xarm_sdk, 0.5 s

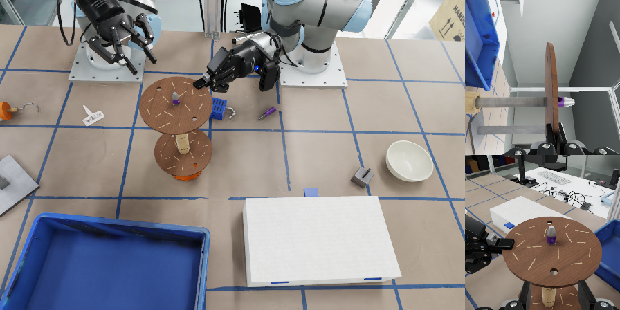R 366 -147 324, 63 60 -50, 69 -72 0, 50. L 391 -23 288, 64 -77 2, -1 1 100, 6. Camera 878 10 813, -50 6 -86, 2 100 6
right.set_servo_cartesian([365.7, -146.9, 323.7, 179.6, -59.8, 44.0])
right.set_gripper_position(483)
left.set_servo_cartesian([390.6, -23.4, 287.5, 89.1, -0.2, 39.7])
left.set_gripper_position(56)

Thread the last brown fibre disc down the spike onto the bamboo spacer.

right.set_servo_cartesian([365.6, -146.8, 323.9, 179.6, -59.8, 44.0])
right.set_gripper_position(480)
left.set_servo_cartesian([389.9, -23.4, 243.6, 89.2, -0.2, 39.7])
left.set_gripper_position(0)
